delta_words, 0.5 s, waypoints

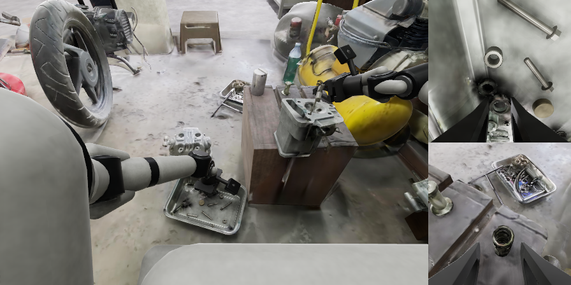R 339 381 585, -44 56 70, 85 0 53, 39. L -22 701 401, 1 100 -1, -39 0 -92, 21. Base. Camera 723, 0 73 68, 100 1 0

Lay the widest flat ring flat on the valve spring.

R right 43 up 52 near 115 tipnear 9 ccw 3 tipleft 18 open 1 L right 15 up 112 near 49 tipaway 2 ccw 6 tipright 24 close 10 B500500500
